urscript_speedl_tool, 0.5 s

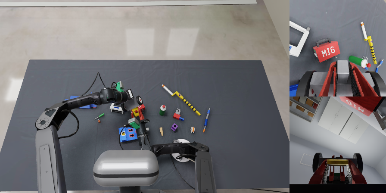R -28 1044 422, -25 -3 97, -84 50 -20, 36. L -66 1006 492, 40 83 39, 84 -50 20, 18. Camera 1208, 2 89 45, 100 -2 0

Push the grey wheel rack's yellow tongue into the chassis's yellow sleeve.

speedl(in_tool([0.003, 0.002, 0.000, 0.00, 0.00, 0.00]), a=5) # right
rq_move(255) # right
speedl(in_tool([0.002, 0.005, -0.001, -0.02, 0.01, 0.00]), a=5) # left
rq_move(157) # left
